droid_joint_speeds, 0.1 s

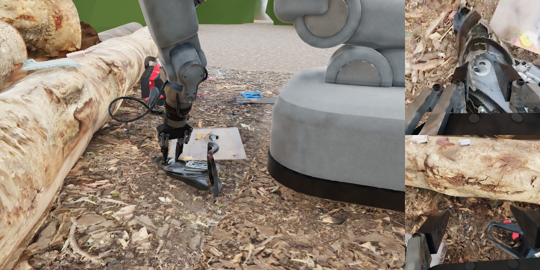R joints 43 10 -104 116 79 -12 2, 494 -232 382, 63 44 -64, 57 -82 1, 78. L joints -10 -48 121 -98 -87 -3 -21, 305 204 44, 25 -24 -94, -70 -71 0, 31. Camera -86 1045 444, 31 -89 -34, -94 -33 0

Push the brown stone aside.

[0.00, 0.00, 0.00, 0.00, 0.00, 0.00, 0.00, 0.22, -0.22, 0.13, 0.04, -0.27, 0.03, 0.11, -0.05, 0.69]
